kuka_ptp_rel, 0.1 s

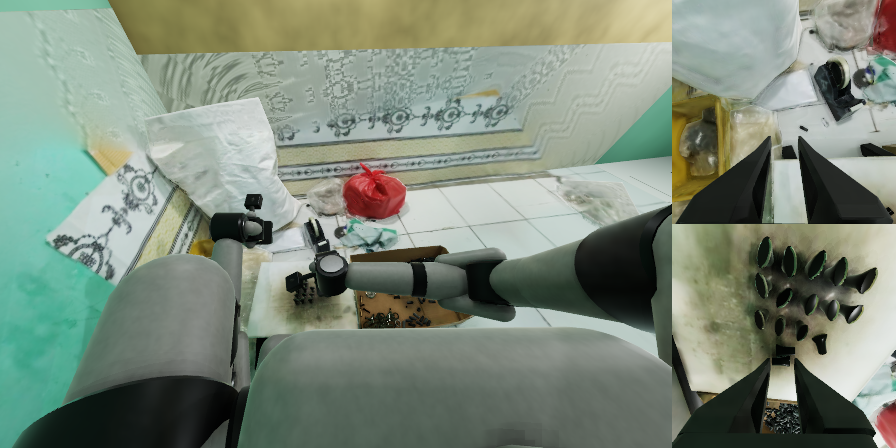R joints -29 10 -80 -100 -52 70 -78, 364 78 134, 1 -1 -100, 97 23 1, 27. L joints 12 17 12 -132 13 80 -5, 515 285 218, 62 2 -79, 2 -100 -1, 30. Torso joints 13. Base. Camera 65 59 732, 69 -1 -72, -1 -100 0

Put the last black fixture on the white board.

R: PTP_REL {A1 -1.58, A2 1.61, A3 -0.02, A4 -3.18, A5 0.01, A6 0.26, A7 -0.64}
R: GRIP(27.9)
L: GRIP(29.3)
SET_base({forward 0.0, left 0.0, turn_left 0.06})
